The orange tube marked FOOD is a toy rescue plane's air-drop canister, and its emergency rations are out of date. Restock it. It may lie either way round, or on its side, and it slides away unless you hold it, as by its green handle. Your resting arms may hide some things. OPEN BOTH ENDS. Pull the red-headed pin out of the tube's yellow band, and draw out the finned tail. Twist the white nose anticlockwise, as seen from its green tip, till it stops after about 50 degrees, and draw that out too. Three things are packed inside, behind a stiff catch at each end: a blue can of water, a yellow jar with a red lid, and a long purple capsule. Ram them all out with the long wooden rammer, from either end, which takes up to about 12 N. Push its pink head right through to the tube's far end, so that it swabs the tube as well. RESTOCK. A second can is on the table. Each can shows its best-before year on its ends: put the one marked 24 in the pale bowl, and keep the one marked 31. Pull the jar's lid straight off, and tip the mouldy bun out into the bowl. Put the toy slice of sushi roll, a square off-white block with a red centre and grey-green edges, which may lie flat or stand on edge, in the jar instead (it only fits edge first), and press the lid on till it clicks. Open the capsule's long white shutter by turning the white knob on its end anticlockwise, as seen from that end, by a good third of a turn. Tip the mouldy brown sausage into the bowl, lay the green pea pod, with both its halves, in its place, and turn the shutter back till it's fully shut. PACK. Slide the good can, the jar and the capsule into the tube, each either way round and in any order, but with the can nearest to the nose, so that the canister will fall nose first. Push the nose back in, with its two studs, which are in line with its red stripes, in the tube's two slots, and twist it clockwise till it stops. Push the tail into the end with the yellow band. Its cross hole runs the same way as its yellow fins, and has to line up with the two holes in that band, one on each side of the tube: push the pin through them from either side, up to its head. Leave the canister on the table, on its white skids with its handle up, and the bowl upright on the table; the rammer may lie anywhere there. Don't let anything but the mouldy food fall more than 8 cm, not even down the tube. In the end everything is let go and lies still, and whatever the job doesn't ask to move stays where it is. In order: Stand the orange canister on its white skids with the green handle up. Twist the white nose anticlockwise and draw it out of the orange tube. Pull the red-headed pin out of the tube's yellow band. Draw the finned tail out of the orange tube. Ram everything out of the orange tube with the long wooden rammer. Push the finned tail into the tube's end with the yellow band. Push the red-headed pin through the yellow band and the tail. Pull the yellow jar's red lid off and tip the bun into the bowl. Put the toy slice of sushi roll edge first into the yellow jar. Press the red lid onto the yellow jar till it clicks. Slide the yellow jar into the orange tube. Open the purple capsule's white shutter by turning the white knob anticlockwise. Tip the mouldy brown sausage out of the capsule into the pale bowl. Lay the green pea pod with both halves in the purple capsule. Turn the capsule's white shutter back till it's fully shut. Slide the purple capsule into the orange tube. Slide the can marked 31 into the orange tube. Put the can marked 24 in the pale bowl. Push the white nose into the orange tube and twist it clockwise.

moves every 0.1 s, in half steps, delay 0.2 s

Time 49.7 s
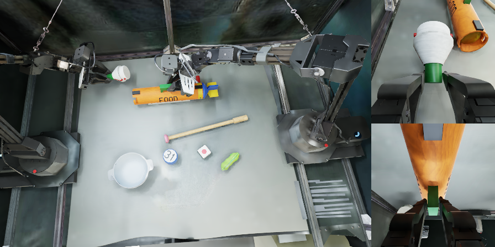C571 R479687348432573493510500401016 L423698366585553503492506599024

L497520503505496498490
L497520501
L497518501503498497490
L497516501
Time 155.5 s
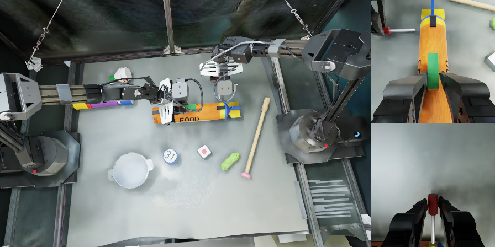C571 R528700362500600502600499508016 L499687328569572507493498600016

R497498501
hold
R496498500
hold
R499498497
R498498495
R498498490
R500498485
R500500485
R500500487
R500502487
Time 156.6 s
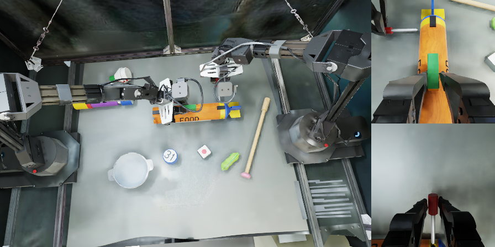C571 R528699360500600502600500508016 L499687328569572507493498600016

R501502487
R502500486
R502500486
R500498487
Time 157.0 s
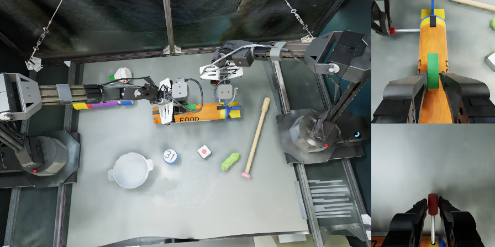C571 R528699358500600502600500508016 L499687328569572507493498600016

R500500487
R500498491
R501498494
R498498495
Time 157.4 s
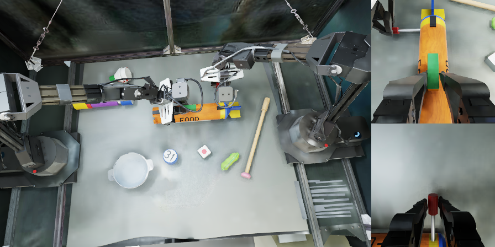C571 R528699356500600502600500508016 L499687328569572507493498600016

hold
R500500496
hold
hold
R498500495
R498500495
R499500497
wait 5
R501500489
R501500483
R501500474
R502500468
